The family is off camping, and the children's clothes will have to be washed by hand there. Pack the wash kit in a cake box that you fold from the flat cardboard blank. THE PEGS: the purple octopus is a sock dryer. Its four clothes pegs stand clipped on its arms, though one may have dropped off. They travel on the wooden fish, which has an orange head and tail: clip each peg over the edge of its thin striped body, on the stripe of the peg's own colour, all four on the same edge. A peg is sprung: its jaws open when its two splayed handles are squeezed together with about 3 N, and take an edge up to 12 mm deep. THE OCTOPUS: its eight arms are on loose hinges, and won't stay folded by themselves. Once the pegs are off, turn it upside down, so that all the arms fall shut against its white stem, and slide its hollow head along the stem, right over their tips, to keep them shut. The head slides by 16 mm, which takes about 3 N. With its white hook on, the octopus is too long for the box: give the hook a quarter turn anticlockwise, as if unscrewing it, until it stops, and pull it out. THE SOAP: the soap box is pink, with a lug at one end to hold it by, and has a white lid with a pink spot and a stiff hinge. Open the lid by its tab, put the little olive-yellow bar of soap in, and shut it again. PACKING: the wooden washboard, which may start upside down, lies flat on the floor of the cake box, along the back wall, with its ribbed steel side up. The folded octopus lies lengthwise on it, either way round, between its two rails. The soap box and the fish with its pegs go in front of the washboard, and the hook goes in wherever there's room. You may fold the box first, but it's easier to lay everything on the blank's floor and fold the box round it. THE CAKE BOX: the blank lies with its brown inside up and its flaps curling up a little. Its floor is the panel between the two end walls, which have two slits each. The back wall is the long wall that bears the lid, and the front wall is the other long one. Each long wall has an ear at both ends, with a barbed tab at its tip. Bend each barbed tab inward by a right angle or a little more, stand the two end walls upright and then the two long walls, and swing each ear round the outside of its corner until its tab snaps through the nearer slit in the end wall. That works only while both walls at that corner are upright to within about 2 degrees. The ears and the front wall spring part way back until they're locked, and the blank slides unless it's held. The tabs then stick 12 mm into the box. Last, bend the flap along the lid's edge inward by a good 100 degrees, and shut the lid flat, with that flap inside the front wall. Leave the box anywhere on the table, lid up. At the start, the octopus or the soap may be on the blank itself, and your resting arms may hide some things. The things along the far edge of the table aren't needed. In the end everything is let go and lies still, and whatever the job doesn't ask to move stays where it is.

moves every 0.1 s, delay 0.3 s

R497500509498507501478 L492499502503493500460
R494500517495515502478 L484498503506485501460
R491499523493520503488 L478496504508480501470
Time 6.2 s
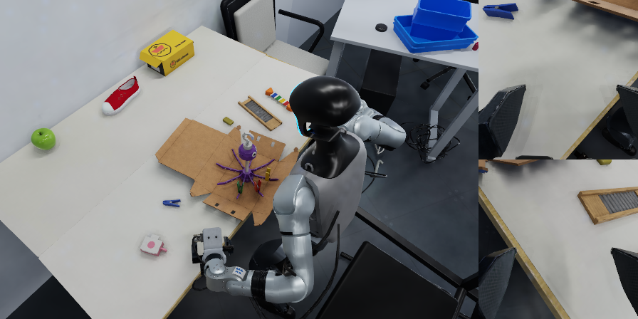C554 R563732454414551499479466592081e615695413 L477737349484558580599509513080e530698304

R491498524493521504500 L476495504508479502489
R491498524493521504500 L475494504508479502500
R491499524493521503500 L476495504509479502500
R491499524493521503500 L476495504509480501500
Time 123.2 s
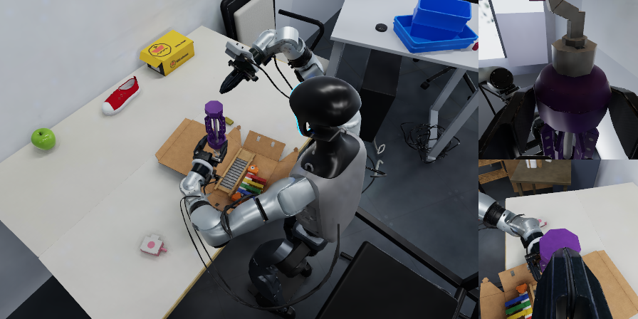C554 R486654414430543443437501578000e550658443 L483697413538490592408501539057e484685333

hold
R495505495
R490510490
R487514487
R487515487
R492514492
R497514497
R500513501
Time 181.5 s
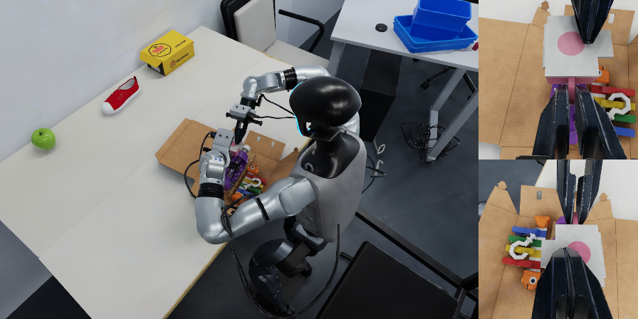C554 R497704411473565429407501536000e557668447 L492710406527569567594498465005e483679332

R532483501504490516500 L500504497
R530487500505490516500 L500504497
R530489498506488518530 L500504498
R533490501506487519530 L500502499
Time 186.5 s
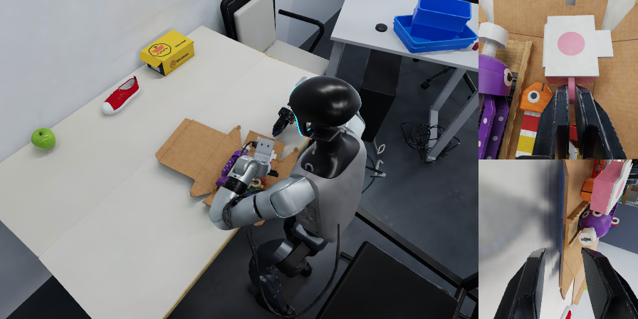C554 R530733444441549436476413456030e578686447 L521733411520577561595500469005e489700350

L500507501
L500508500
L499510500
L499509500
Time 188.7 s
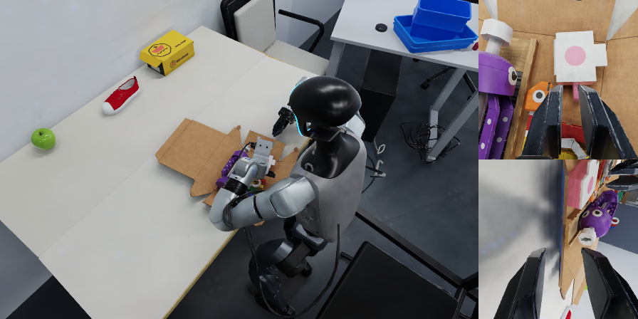C554 R530733444441549436476413456030e578686447 L519734412518577562595503469013e489700349

L472479485509511509516
L472480486509511509509
L474480486510513510500
L472480486511514511500
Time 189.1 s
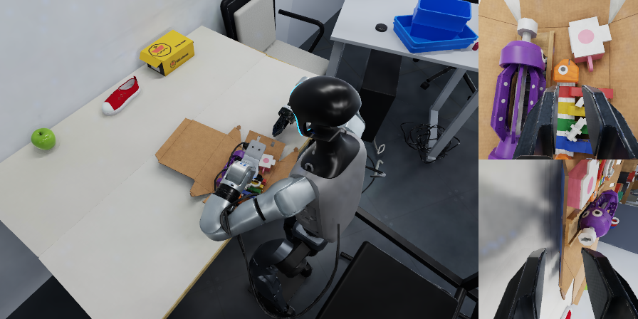C554 R530733444441549436476413456030e578686447 L509724403519575563590512458024e485688336

L476483489510511510500
L478484489511513511500
L477486486512515513500
L473488481512517515500
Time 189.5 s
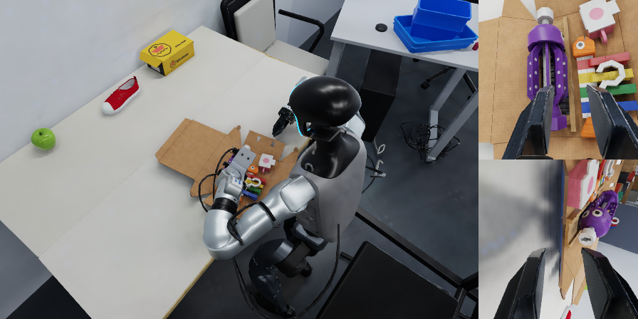C554 R530733444441549436476413456030e578686447 L500719396520572566583523449029e488677322

L475488481513518516500
L478491481512517516500
L479494479511517515500
L481499478510516515500
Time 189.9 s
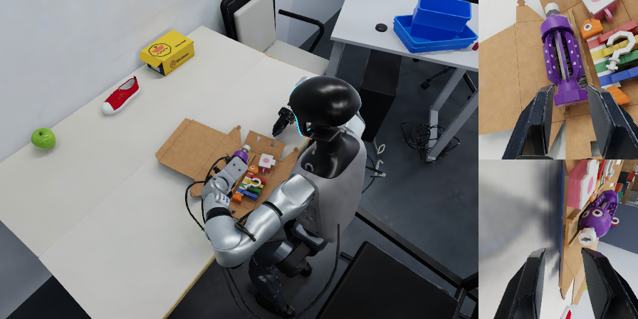C554 R530733444441549436476413456030e578686447 L491716389522567571568542440029e493667315

L483502476510515515500
L487506476509515514500
L489508476509515514500
L491511477509516514500
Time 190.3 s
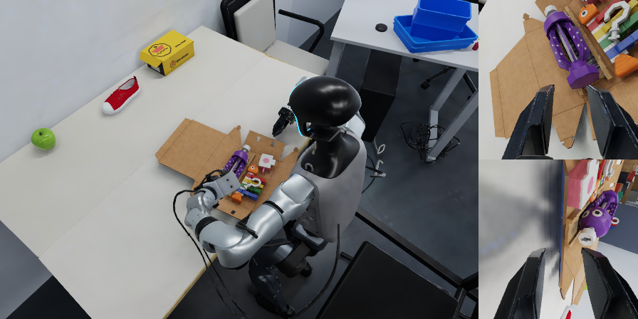C554 R530733444441549436476413456030e578686447 L486714384525561575548560436029e494666314

L493512477508515515500
L497516477508515515500
L499518478508515516500
L502520480507514515500
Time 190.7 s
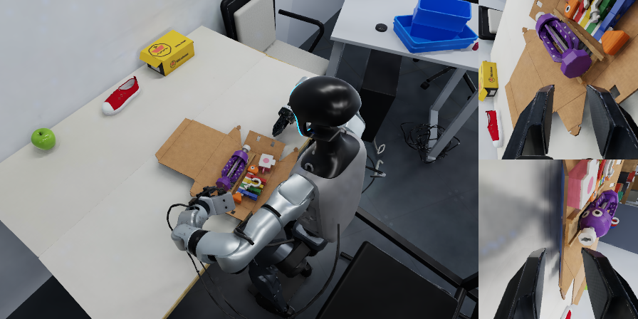C554 R530733444441549436476413456030e578686447 L482718376531554578522576439029e494674314

L502520481504511513500
L501517483503508511500
L498510487500504507500
L500509488499504506500
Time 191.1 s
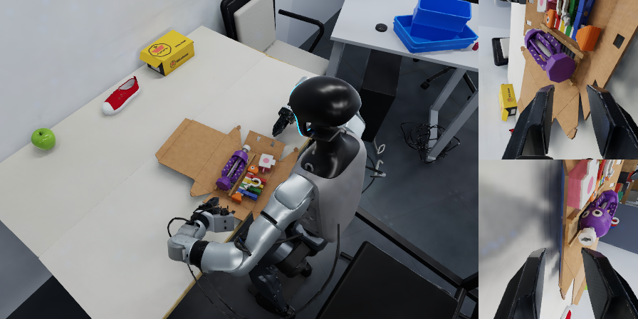C554 R530733444441549436476413456030e578686447 L484725371537549579499585447029e495687315

L502507492501504504500e500490494
L502509493502505505500e500487494
L503509494501505504500
L504509495502504503500
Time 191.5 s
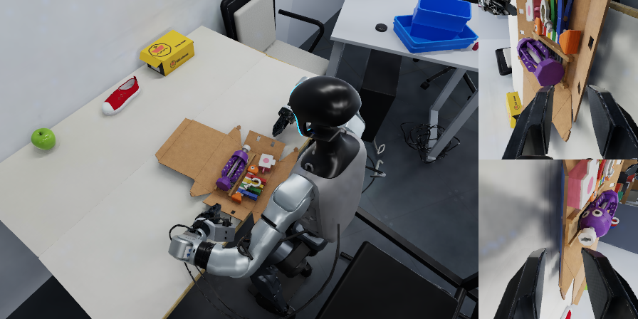C554 R530733444441549436476413456030e578686447 L485728367538550578488586451029e497692315

L503508493501504503500
L503508493501504504500
L502506494500502503500e498488497
L501504495e497488498
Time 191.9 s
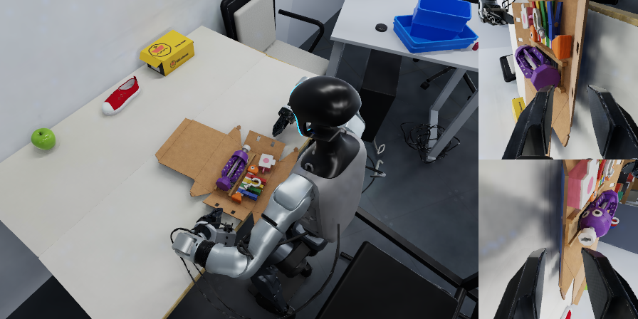C554 R530733444441549436476413456030e578686447 L486731366540549578481587455029e497689314

L500500498
hold
L499500498
L499500498
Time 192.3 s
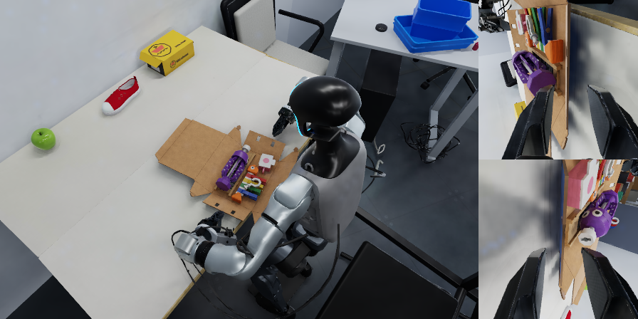C554 R530733444441549436476413456030e578686447 L486733364540550577477587456029e497687313

L499500498
hold
hold
hold
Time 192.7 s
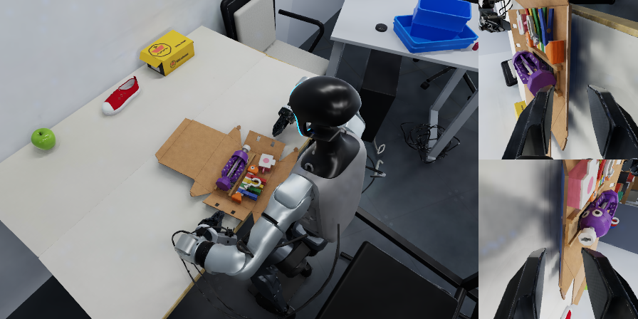C554 R530733444441549436476413456030e578686447 L486733364540550577477587456029e497687313

hold
R494504496 L504503509
R488507491500501500500 L509506518499500500500
R483510486 L512508523
R483510484 L510508523
R488507488 L506505516
